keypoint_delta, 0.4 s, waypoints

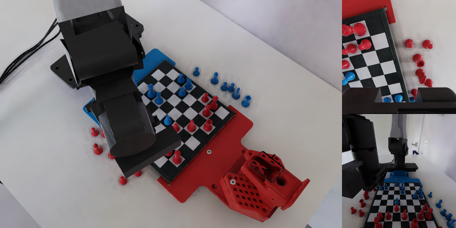R -98 517 256, 1 100 -1, -84 0 -54, 13. Camera 560, 0 89 45, 100 0 0

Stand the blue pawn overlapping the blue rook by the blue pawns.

R500502500496499498504499503
